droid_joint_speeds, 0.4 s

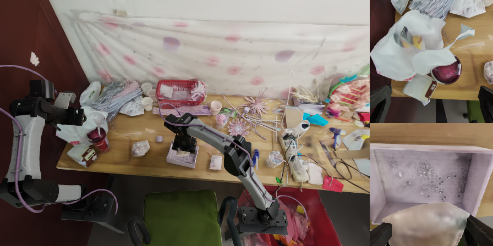R joints 54 138 127 -81 0 62, 271 -27 91, -3 -2 -100, -14 -99 3, 57. L joints 13 74 91 -78 6 11, 278 444 313, 48 1 -88, 1 -100 0, 90. Camera -184 -32 997, 57 1 -82, 6 -100 3

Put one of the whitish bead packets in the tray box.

[0.02, 0.03, 0.03, -0.01, 0.02, 0.13, 0.81, 0.00, 0.00, 0.00, 0.00, 0.00, 0.00, 0.00]
